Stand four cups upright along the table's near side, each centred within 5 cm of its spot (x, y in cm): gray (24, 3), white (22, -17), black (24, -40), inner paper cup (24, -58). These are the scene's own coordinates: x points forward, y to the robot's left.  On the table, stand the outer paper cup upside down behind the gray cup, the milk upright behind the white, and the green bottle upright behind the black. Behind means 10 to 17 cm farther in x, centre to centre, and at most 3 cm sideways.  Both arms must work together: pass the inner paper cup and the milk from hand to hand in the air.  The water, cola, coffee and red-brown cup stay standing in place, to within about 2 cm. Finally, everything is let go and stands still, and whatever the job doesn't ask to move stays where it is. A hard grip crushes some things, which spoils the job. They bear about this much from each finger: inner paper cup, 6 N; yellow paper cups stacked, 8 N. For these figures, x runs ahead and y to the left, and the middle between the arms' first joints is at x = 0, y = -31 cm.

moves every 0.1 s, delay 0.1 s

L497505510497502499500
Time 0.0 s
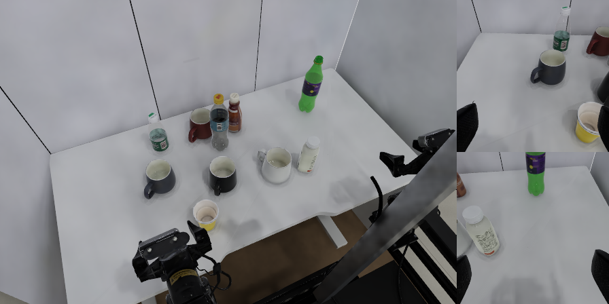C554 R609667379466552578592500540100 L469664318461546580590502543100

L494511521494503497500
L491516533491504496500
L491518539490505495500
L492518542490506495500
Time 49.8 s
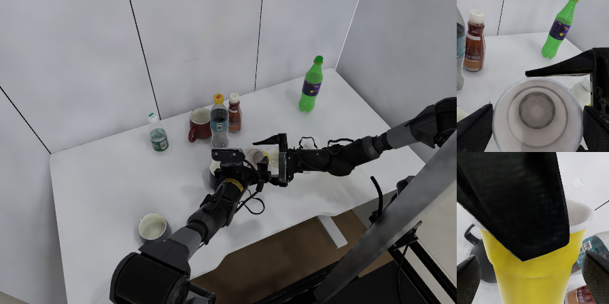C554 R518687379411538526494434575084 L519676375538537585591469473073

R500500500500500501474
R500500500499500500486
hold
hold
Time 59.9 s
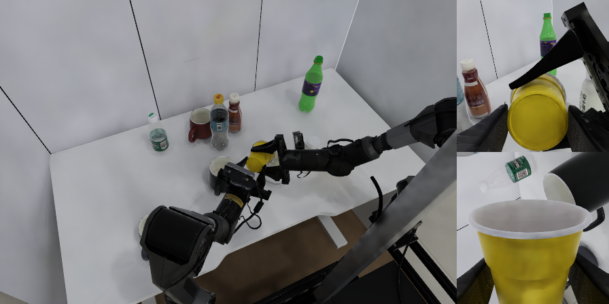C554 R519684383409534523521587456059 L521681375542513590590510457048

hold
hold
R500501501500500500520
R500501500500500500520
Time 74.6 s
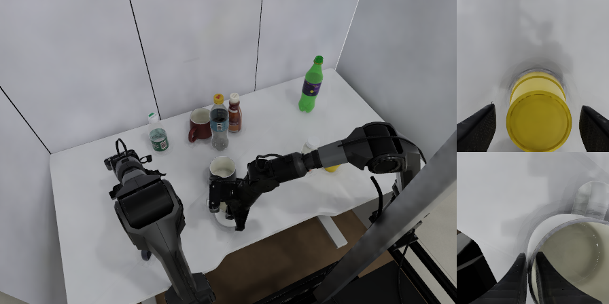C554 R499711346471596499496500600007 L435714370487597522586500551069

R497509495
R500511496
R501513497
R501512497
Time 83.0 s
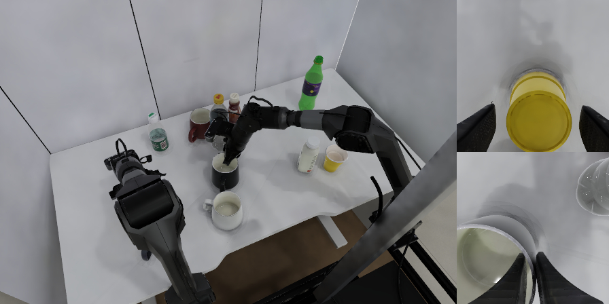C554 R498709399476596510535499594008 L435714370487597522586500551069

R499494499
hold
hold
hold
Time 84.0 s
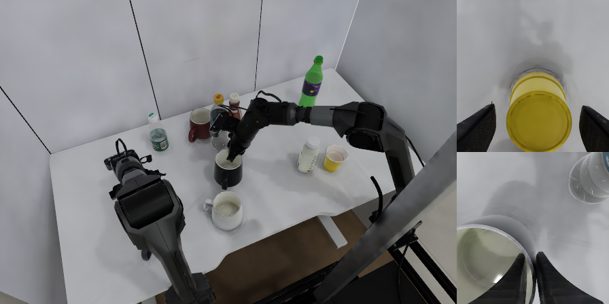C554 R505704397476596510542501591008 L435714370487597522586500551069

R531502502501509500493
R531503502501508501493
R534504500501508501493
R541505497501509501493
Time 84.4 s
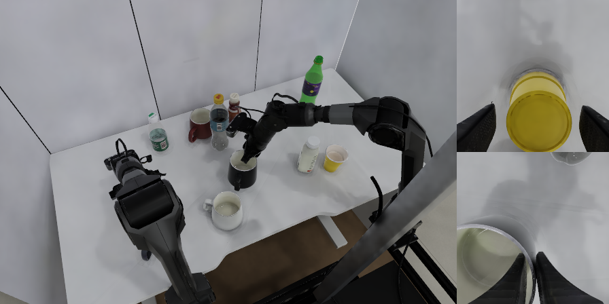C554 R517704395477597513550500587008 L435714370487597522586500551069

R531505499501507500493
R531505498502507500493
R534505497502508501493
R541506494501509501493
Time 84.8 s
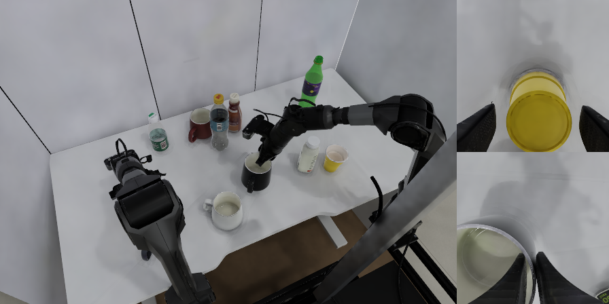C554 R528704393478596515556500583008 L435714370487597522586500551069

R531505497501506500493
R531506496501506500493
R534507495501507500493
R539509493501508500493
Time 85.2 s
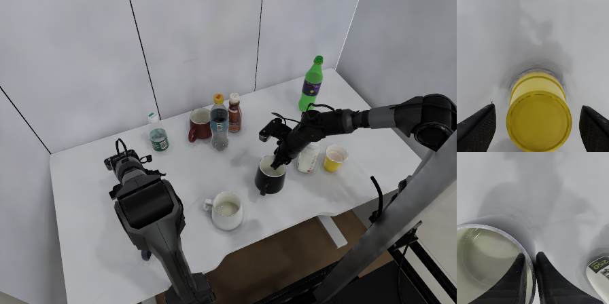C554 R539704390479596517562500578008 L435714370487597522586500551069

R531509496501507500493
R525513499501507500493
R520515500502507500493
R518516501502507500493
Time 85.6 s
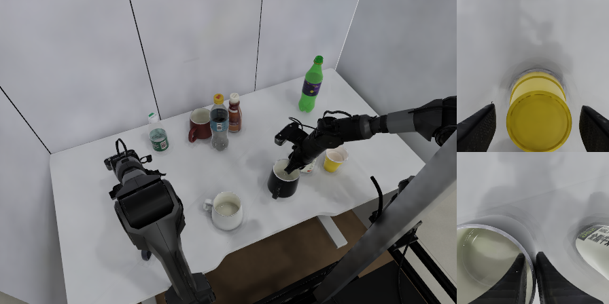C554 R549706388480596519568499573008 L435714370487597522586500551069

R516516501501506500493
R513513501501504500493
R511512500501503500493
R509510501
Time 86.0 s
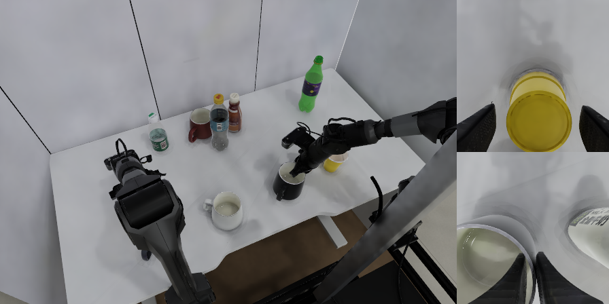C554 R553710388481596521572499569008 L435714370487597522586500551069

R506511501
R504512501
R503513502
R503513502
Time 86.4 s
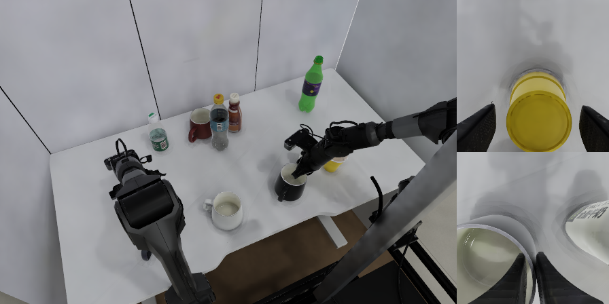C554 R554711388480596522573499569008 L435714370487597522586500551069

R503512501
R503511501
R504510501499501498525
R504510501499501498525
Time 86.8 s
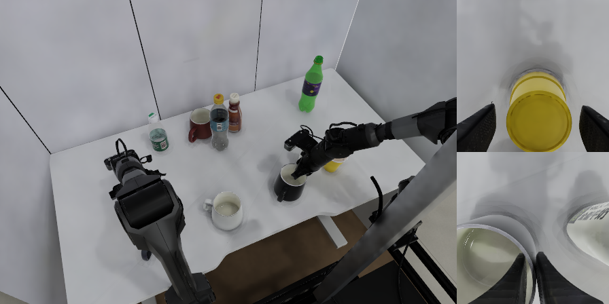C554 R553711388480595522573500569014 L435714370487597522586500551069

R504510501499500498518
R506510501499500497500
R507510500499500497500
R507509499499500497500
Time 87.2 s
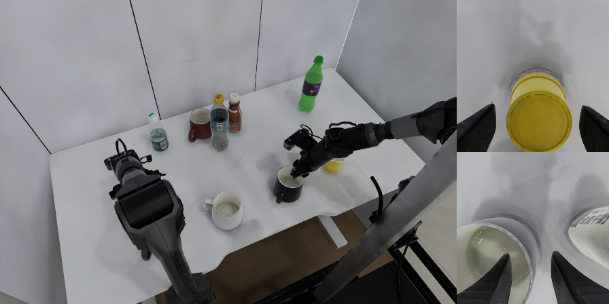C554 R553712389479595522573500568032 L435714370487597522586500551069

R505507499
R503504499
R501501500
R501500500
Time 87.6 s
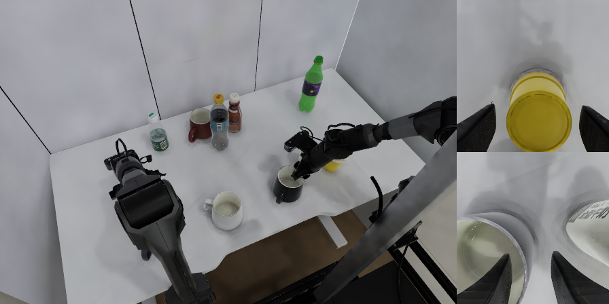C554 R554714388481596522573499568032 L435714370487597522586500551069

hold
R502494498
R503487497
R507473492500499500500
R511460489500497501500
R520452493501496502508
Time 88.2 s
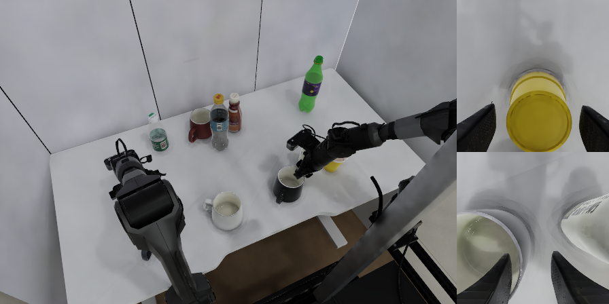C554 R557708388481596522573499569032 L435714370487597522586500551069

R527449499501495503508
R525452514502496504521
R520456527502497504517
R511468527502497504518
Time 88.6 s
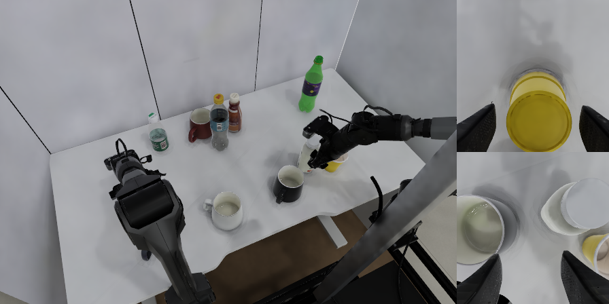C554 R565694391477595523570499571056 L435714370487597522586500551069

R504478521502497503511
R500486514502497502505
R498488511502498502500
R498490509
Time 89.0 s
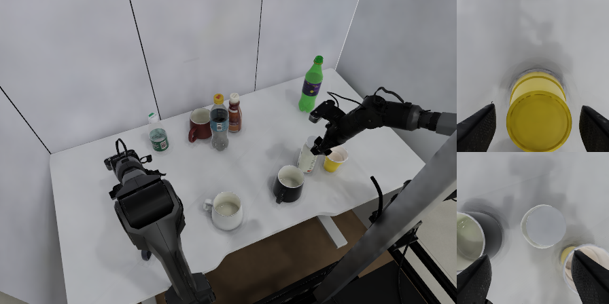C554 R567689397475594525568499573066 L435714370487597522586500551069

R498492508
R497493508500499502500
R497493508
R497493506
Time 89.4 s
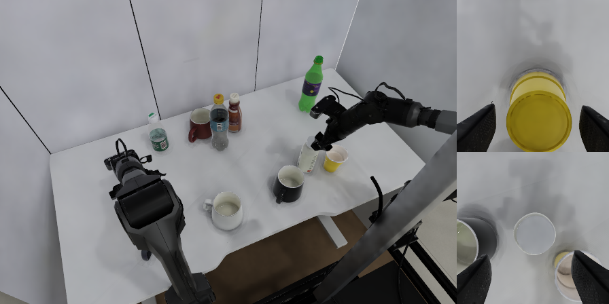C554 R567688400474593525568499573066 L435714370487597522586500551069

R497494504
R497495502
R497496500
R496495500
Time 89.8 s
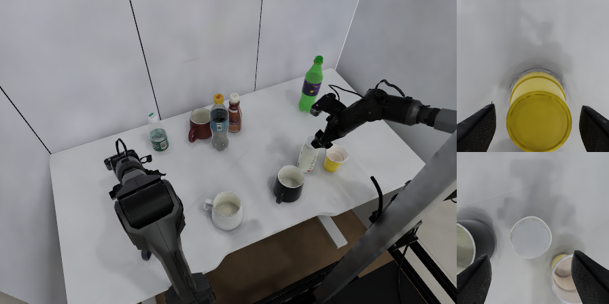C554 R567688401474593525568499574066 L435714370487597522586500551069

R496495500
R496495500
R497497499
R499498499
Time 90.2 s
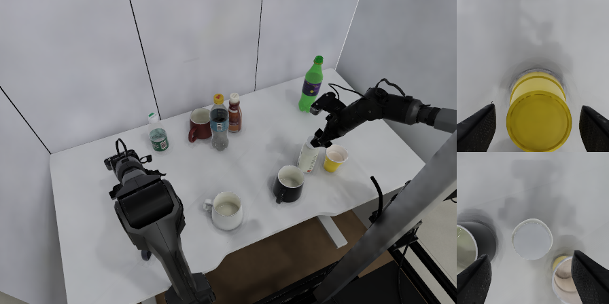C554 R566687401473593525568500574066 L435714370487597522586500551069

hold
hold
hold
hold
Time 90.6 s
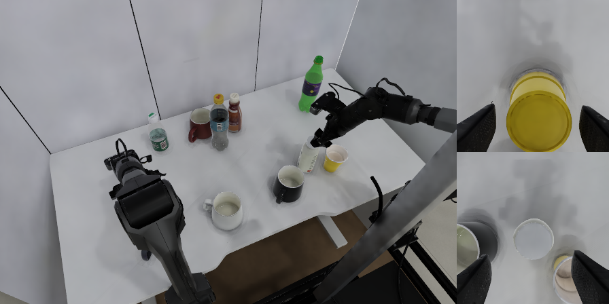C554 R566687401473593525568500574066 L435714370487597522586500551069

R499503501
R498507503
R496515506
R494522509
R493528509
R493528508
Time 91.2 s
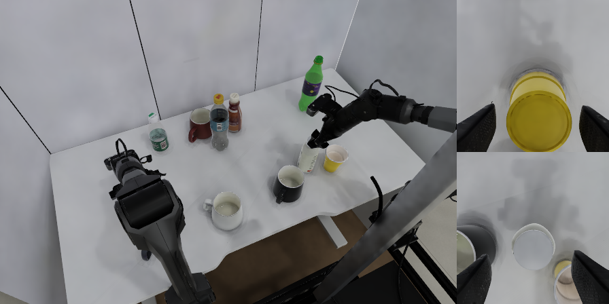C554 R564692403473593525567500574066 L435714370487597522586500551069

R495521506
R498512504501501501464
R500506502501501500464
R501504500501501500479
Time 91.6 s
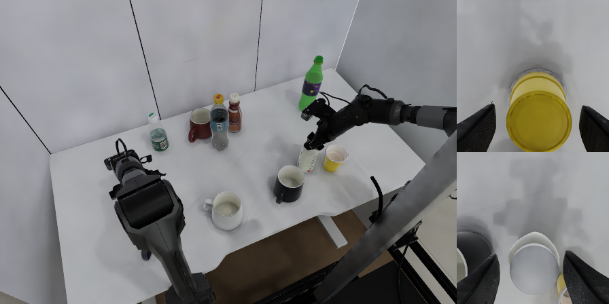C554 R563696405473593525567500574038 L435714370487597522586500551069

R501504500500501500493
R502504500500501500493
R502504500500500500493
R501500500
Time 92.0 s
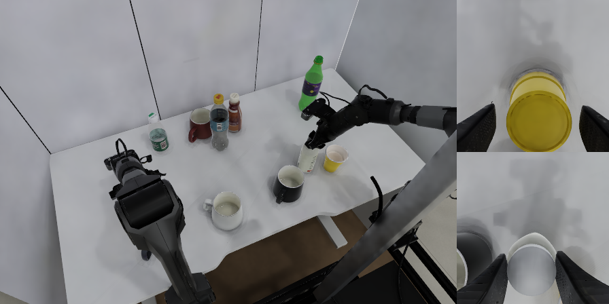C554 R563696405473593525568500574038 L435714370487597522586500551069

R501495499
R502485499
R501475499
R501476500
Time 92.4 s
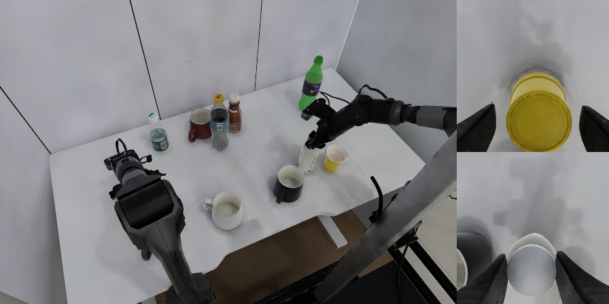C554 R564696404475594523568500574038 L435714370487597522586500551069

R498478503502500502490
R496483504503500503490
R496485504503500503490
R496485504503500503490
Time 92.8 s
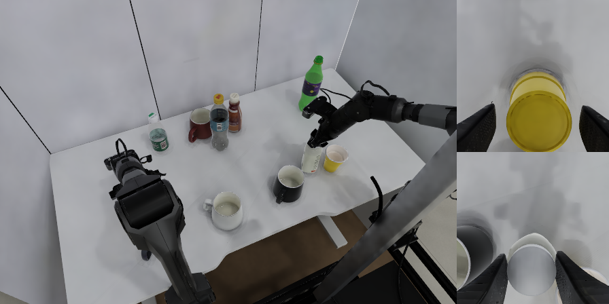C554 R564694404476594523568500574038 L435714370487597522586500551069

R496485504503500503490
R497488503503500503490
R498493502
R499497501
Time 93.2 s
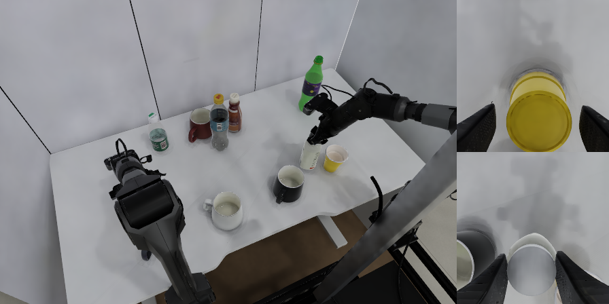C554 R563691405473593525568500573038 L435714370487597522586500551069

hold
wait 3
R499490498502496500490 L501491497
R497482496504493500490 L502481495
R492469490506486500490 L513473491501506502500
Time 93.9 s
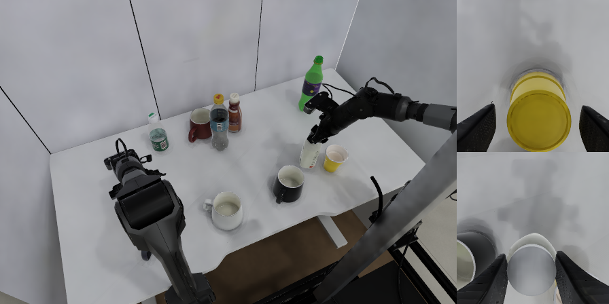C554 R563686404471592526565499576038 L435710369486596523586500551069

R488462483508480500490 L522469488502511504500
R485463478508478500490 L533476488504516505500
R484468475507478500490 L541486487504519505500
R487479479505483500490 L535495489503517504500
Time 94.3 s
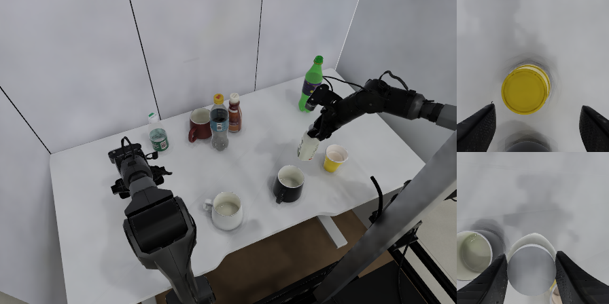C554 R558675399465589528549492587038 L444701366485594530592502539069

R486483477505483500490 L535495492505517505500
R483485475505482501490 L537494494507518505500
R485487478504484501490 L532495495506515504500
R483489476504483501490 L533494495507516504506
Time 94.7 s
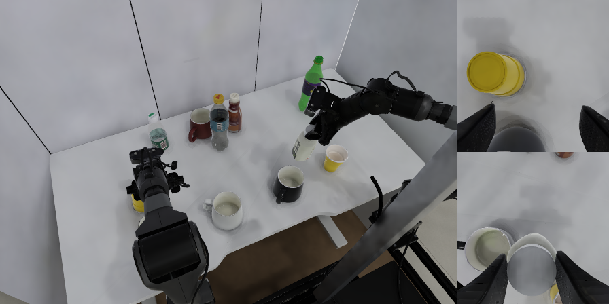C554 R554670391459588526532487594038 L455699364486592538598506520069

R481491472505481501490 L537492495508517504506
R484494476504484501490 L531494496507514503500
R483496473504483502490 L532493496507515503500
R481498469505481503490 L536492495508517503500
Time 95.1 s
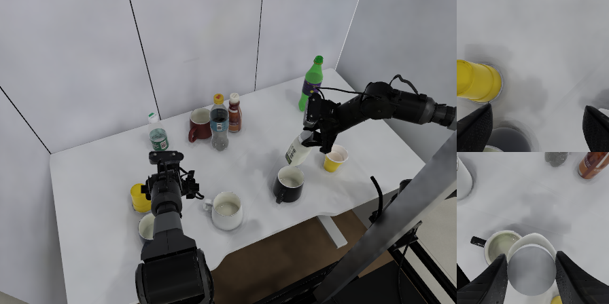C554 R550668383455587522514483598038 L466696362490588547599509505075

R483498474504484503490 L529494496506514503500
R482503472504483503490 L530494495507515502500
R481507467504481503490 L534492495508517502500
R484508472504484502490 L528494495507514502500
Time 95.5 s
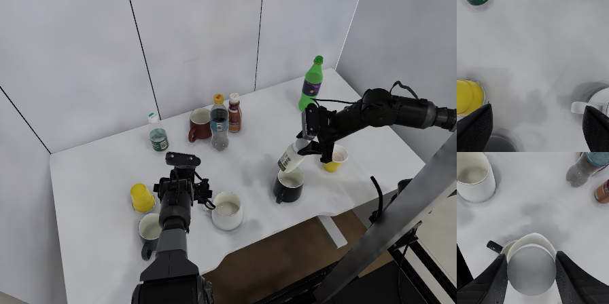C554 R545668374449584517495478597038 L476693361496583555598513487075

R484510470504484502490 L529493495507514502500
R483512467504482503490 L532492495508515502500
R484512470503484502490 L528493496507514502500
R483514469504483502490 L528493495507515502506
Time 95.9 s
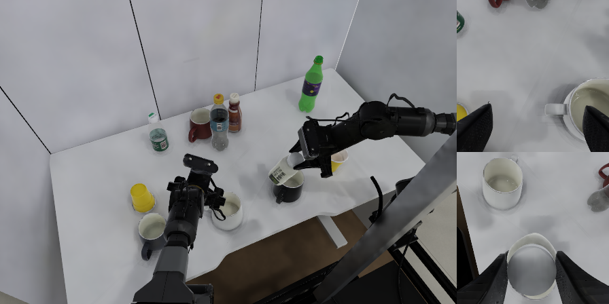C554 R541669364443582510478473594038 L486690359505578562595517472075

R481517466504483502490 L530492494508516502506
R482517468503484502490 L528493494507515501500
R488513480502490501490 L532492493508516501500
R493508491501495501490 L536490492509519501500
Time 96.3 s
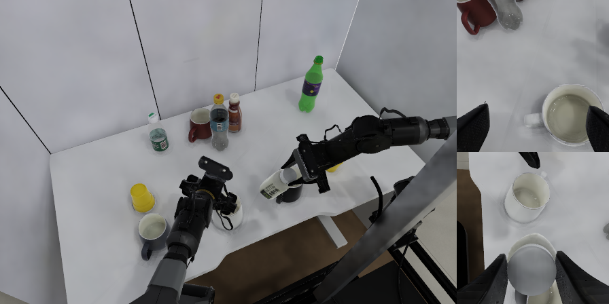C554 R537673355441580504464469588038 L496687357514573566588521458080

R497506496 L528493494507514501500
R498506497 L529492494507515501500
R498506497 L534491492507517500500
R498505498 L528493493506514500500
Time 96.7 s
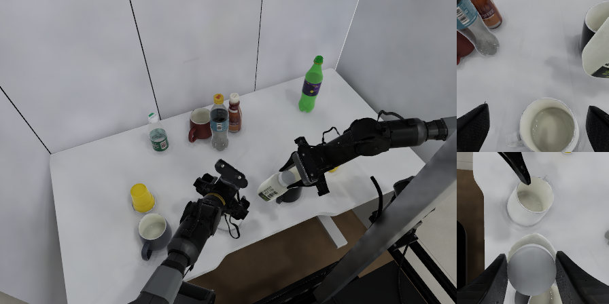C554 R537673354440580503463469588038 L506683355526568568579525444080

R498504498 L529493493507515500500
R498503499 L530493492506514500500
R499502499 L530493492506514500500
L526494494505512499500
